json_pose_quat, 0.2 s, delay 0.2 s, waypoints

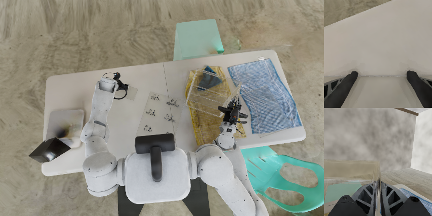R 336 -437 307, 90 -43 3, -43 -90 2, 3. L 603 211 12, 46 -20 -87, -41 -91 0, 82. Camera -31 -19 1291, 32 -2 -95, -9 -100 -1
{"right": {"position": [0.336, -0.437, 0.307], "rotation": [0.163, 0.679, -0.146, 0.701], "gripper": 0.003}, "left": {"position": [0.603, 0.211, 0.012], "rotation": [0.052, 0.945, -0.202, 0.253], "gripper": 0.082}}

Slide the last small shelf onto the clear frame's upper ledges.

{"right": {"position": [0.336, -0.437, 0.308], "rotation": [0.162, 0.678, -0.145, 0.702], "gripper": 0.000}, "left": {"position": [0.580, 0.224, 0.009], "rotation": [0.044, 0.954, -0.182, 0.234]}}
